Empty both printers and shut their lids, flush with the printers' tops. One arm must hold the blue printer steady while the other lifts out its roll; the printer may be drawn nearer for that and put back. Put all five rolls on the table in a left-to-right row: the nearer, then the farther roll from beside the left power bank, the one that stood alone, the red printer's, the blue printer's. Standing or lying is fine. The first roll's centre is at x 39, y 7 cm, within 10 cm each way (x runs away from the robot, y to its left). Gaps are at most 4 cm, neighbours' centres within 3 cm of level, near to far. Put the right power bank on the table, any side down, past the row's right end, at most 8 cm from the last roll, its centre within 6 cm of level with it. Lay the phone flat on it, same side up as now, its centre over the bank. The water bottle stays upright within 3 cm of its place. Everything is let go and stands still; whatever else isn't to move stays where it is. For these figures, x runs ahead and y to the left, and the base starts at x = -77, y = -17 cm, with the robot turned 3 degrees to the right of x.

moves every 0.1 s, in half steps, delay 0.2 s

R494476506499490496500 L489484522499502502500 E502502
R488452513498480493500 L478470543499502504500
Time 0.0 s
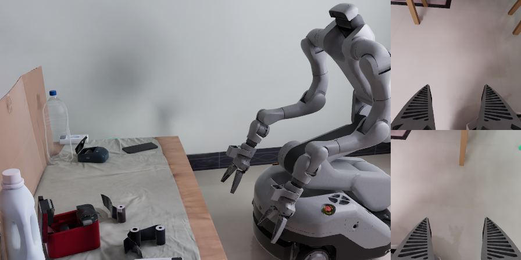C520 R538772774455588486469499595119e649665800 L572773667454588489471497596119e686665689 E500533

R476418524497468489500 L465452571500504506500
R472398529497458484500 L458440589500506508500
R460384542498454487500 L451432596500506508500
R456380547500456487500 L451432598500506508500
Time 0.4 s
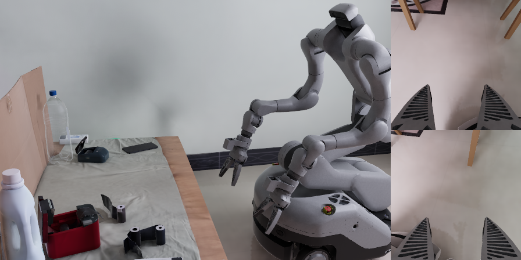C520 R536758776468591474450507586119e638664814 L564764681449586490475497597119e685665694 E500533

R453380550504458489500 L451430598499506510500
R447380549505460489500 L451430598499504510500
R438382550509464492490 L451430598500506508500
R427378546509466497490 L450430600501508509500e473500521
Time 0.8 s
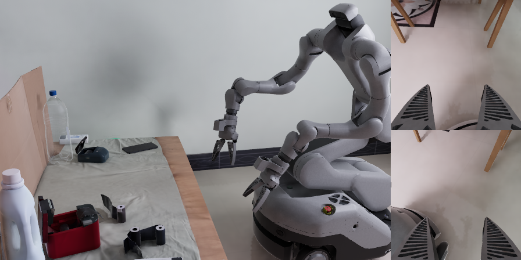C520 R531736782488593465426516566119e614653836 L554750701443582491480496598119e682665702 E500533

R423378539508470500487 L446428594498508512500e469500511
R418376535510474503492 L444428592498510512500
R417382531513476506485e414398507 L443426595500512513500
R415382524514478509489e421402497 L444428598500514513500
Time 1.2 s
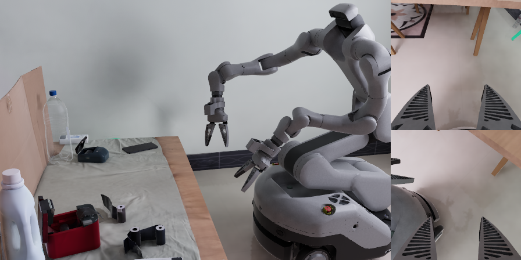C520 R521714790502596472413516546097e591631844 L542733725436577496488495599119e676665708 E500533

R409378518514482510483 L446430594500516515500
R407382515515484513488 L444428592499516516500e452498492
R414388507519484514479 L442426593499518516500e446498485
R408384507520484517485 L441428590497520516500
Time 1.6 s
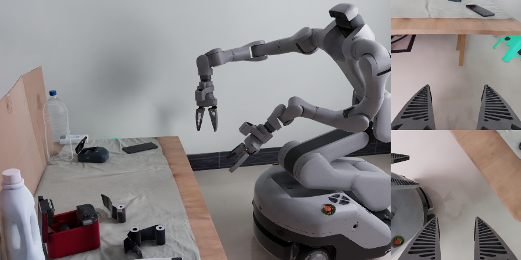C520 R508696795502599484407508535071e578614842 L532719746428570504500494600119e667664710 E500533

R401378501519486520476 L439426594498522518500
R403380497520488523483 L440424599500524519500
R426410496516492517485 L441424595500526521500
R443432495512494514494 L439422596500526521500e422484474
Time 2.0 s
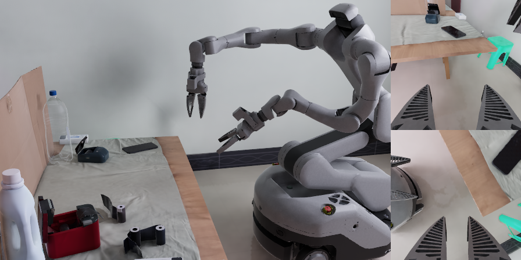C520 R493677797493600500404493527039e569599836 L521705766422561516518496598119e655663708 E500533

R471466497506496506500 L443428589498526518500e420480473
R489486496 L443432576498524518500
Re499476502 L457446564500518515500
R503500497e499472504 L468458549501512511500
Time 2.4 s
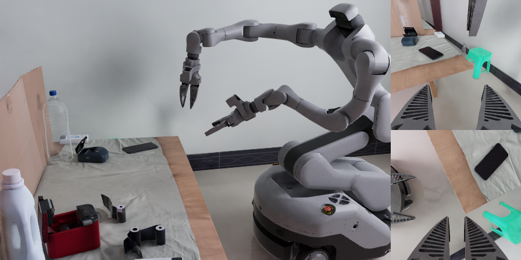C520 R488672797489599504404488525034e566592833 L510692784419551530535499594119e644659705 E500533

R490486497 L483476528500508506500e470488489
R495492496 L495490511e483494488
L495498496
hold
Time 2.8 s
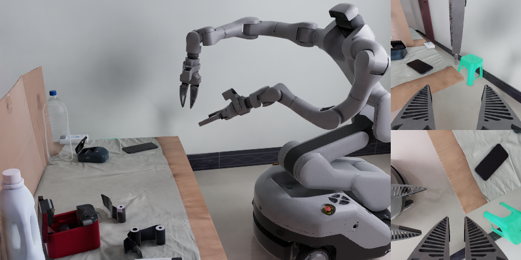C520 R487671797488599503404488525034e566590833 L507688789419548534539501592119e638657704 E500533

hold
hold
hold
hold
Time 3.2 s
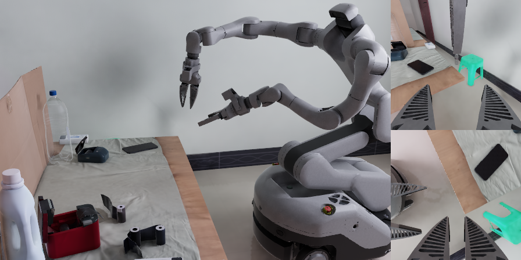C520 R487671797488599503404488524034e566589833 L507688789419548534539501592119e638657703 E500533

hold
B505500501
B510500502
B515500502
B519500503
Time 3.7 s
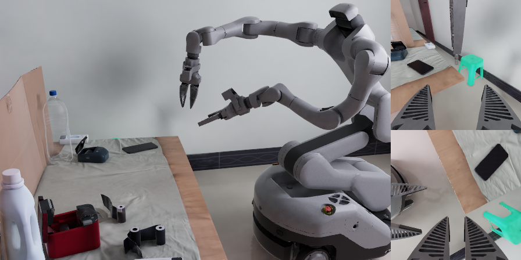C520 R487671797488599503404488524034e565589833 L507687788419548534539501592119e637657703 E500533

B521500503
B522500503
B522500503
B522500503
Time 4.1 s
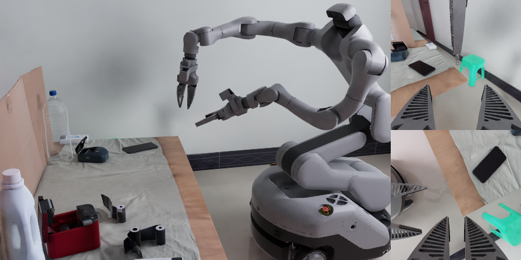C520 R483671795488599503404488524034e561589831 L503687786419548534539501592119e634657702 E500533

B522501503
B522501502
B522501503
B522501503
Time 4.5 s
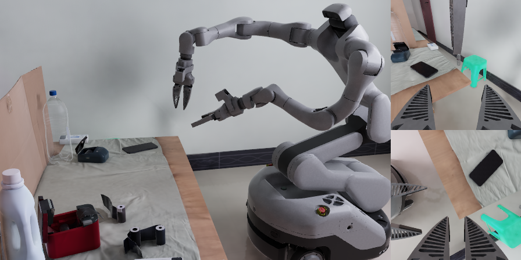C520 R478671792488599503404488523034e556589829 L498687784419548533538501592119e629657700 E500533

B523501503
B523501503
B523501502
B522501503
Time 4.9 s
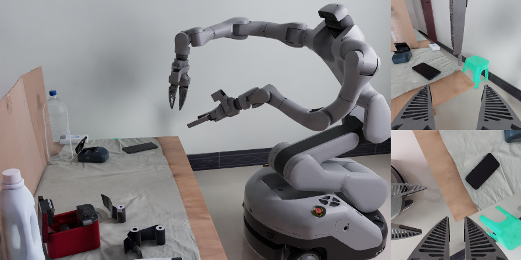C520 R473671790488599503403488523034e551589827 L493687782418548533538501593119e625657699 E500533

B522501503
B522501503
B522501503
B522502503
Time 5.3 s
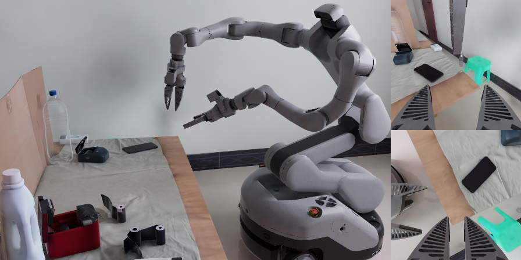C520 R468671787488599503403488522034e546589825 L488687779418548532537501593119e620657697 E500533

B522502502
B522502502
B523502503
B523502503
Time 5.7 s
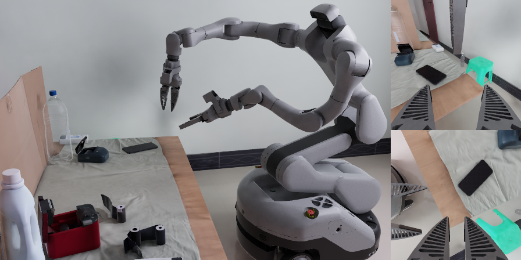C520 R463671785488599503403488522034e541589823 L483687777418548532537501593119e616657695 E500533

B523502503
B523502503
B522501503
B522501503
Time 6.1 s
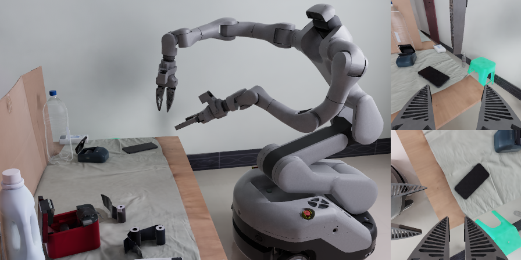C520 R457671782488599503403488521034e535589821 L477687774418548531536501593119e611657693 E500533

B522501503
B522502503
B522502503
B522502502
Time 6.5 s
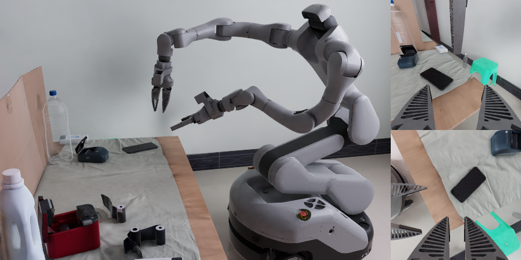C520 R453671780488599503403488521034e530589819 L473687772418548531536501593119e607657692 E500533

B522502502
B523502503
B523502503
B523502503
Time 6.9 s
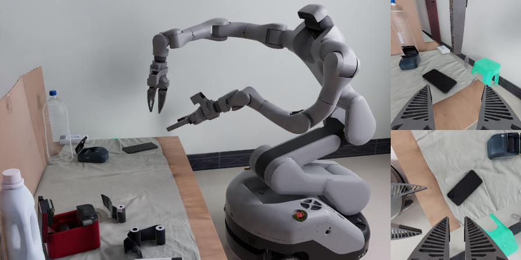C520 R448671777488599503403488520034e525589817 L468687770418548531535501594119e602657690 E500533

B522502503
B522502503
B522501503
B522501503
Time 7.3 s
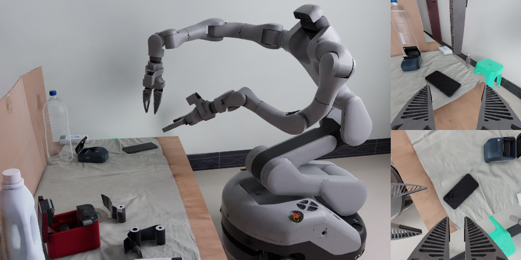C520 R443671774488599503403488520034e520589814 L463687767417548530535501594119e597657688 E500533

B522501502
B522502502
B523502503
B523502503
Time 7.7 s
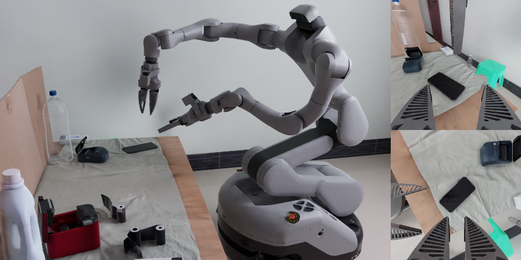C520 R439671772488599503403488519034e515589812 L459687765417548530534501594119e594657686 E500533

B523502503
B523502503
B522502503
B522502503
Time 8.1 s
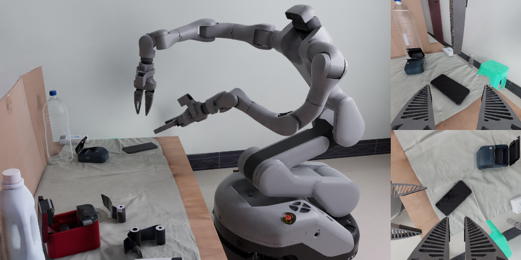C520 R434671769488599503402488519034e510589810 L454687762417548529534501594119e589657685 E500533

B522502503
B522501503
B522501502
B522501502
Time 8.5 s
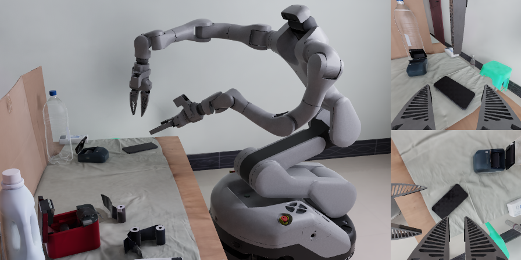C520 R429671766488599503402488518034e505589808 L449687759417548529533501594119e585657683 E500533

B523502503
B523502503
B523502503
B523502503
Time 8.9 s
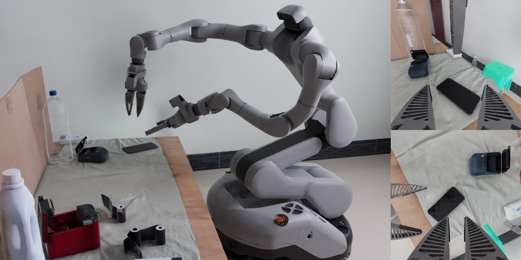C520 R424671763488599502402488517034e500589805 L444687757417548528533501595119e580657681 E500533

B522502503
B522502503
B522502503
B522502502
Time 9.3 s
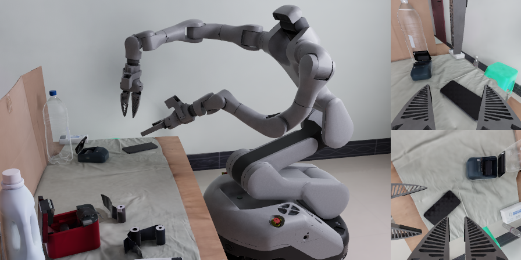C520 R419671760488599502402488517034e495589803 L439687754417548528532501595119e576657679 E500533

B522501503
B522501503
B523501503
B523502502
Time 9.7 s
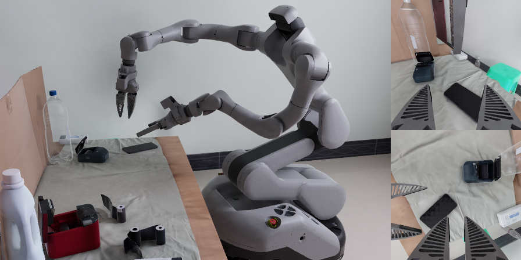C520 R414671758488599502402488516034e490589801 L435687751416548527531501595119e572657677 E500533

B523502503
B523502503
B522502503
B522502503
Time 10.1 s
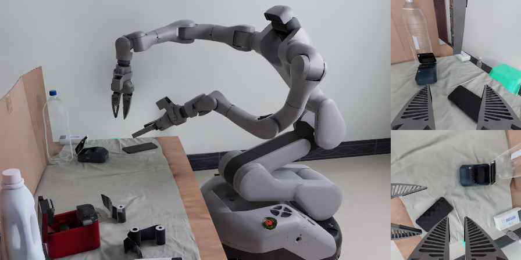C520 R409671754488599502402488516034e484589798 L429687748416548527531501595119e567657675 E500533

B522502503
B522502503
B523501503
B523501502
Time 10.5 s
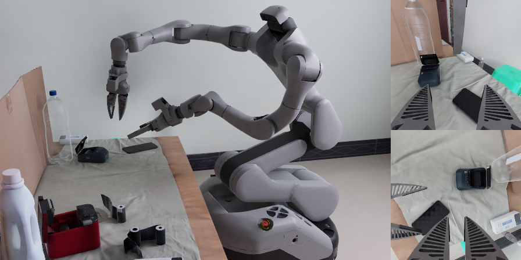C520 R405671752488599502402488515034e480589796 L425687746416548526530501595119e563657673 E500533

B523501502
B523502503
B522502503
B522502503
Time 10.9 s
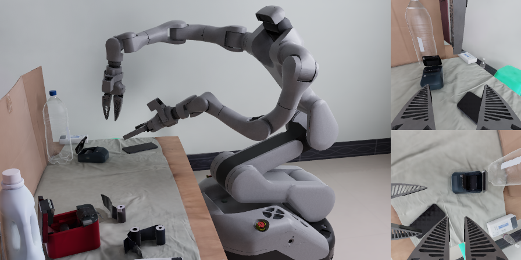C520 R400671749488599502402488515034e475589793 L421687743416548526530501595119e559657671 E500533

B522502503
B522502503
B522501503
B523501503
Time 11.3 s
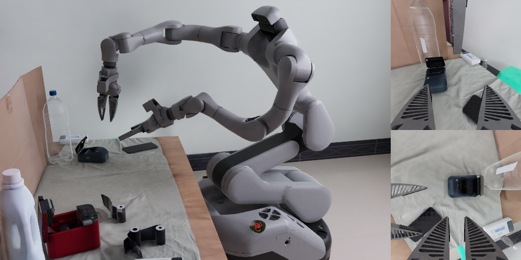C520 R395671746488599502402488514034e470589791 L416687740416548525529501596119e554657669 E500533

B523501502
B523502502
B523502503
B517502502
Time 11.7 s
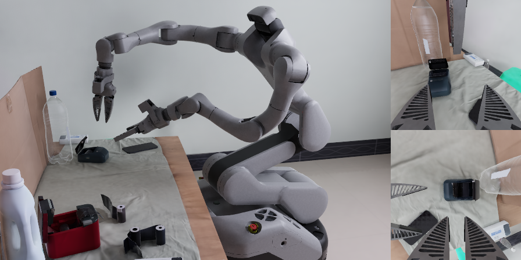C520 R391671743488599502402488514034e465589788 L411687737416548525529501596119e550657667 E500533

B512502501
B508501501
hold
hold
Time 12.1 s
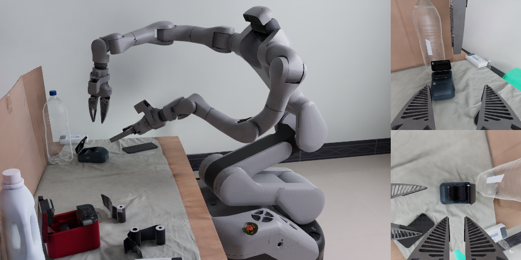C520 R387671741488599502402488513034e462589786 L408687735416548525529501596119e547657665 E500533

hold
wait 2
L496510483500498500500
L491520466
L477544448500496500500
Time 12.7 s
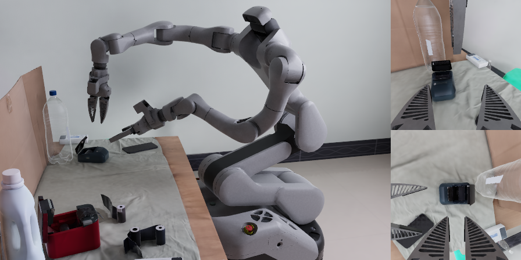C520 R387671741488599502402488513034e461589786 L407688734415547524528501596119e547657664 E500533

L463560440500494500500
L449566467
L442562498e443466495
L442544514e436460502
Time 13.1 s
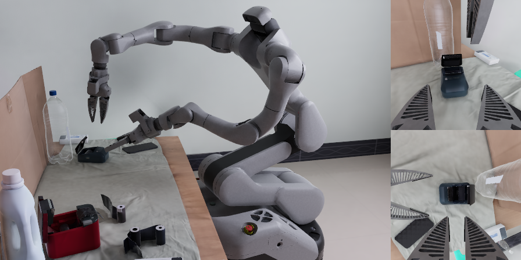C520 R387671741488599502402488513034e461589786 L400699724415548521525501597119e544656661 E500533

L442532507
L455522513
L465516515
L481504509502500501460
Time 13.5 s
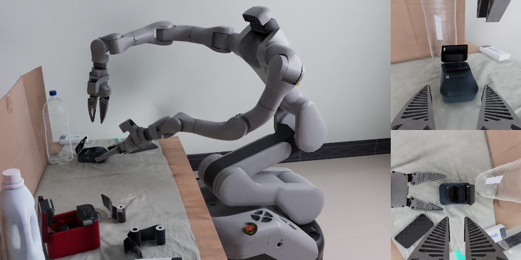C520 R387671741488599502402488513034e461589786 L389708727415548521525501597119e534649662 E500533

L491496505502500501460e485486495
L497498501500500500460e490492493
L496496494498500499460
L497496497500500500460
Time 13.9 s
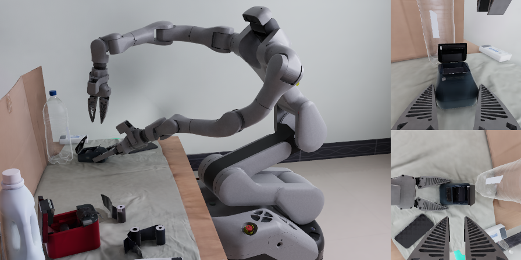C520 R387671741488599502402488513034e461589786 L388709728415548522525501597099e531646663 E500533

L498496499
hold
hold
hold
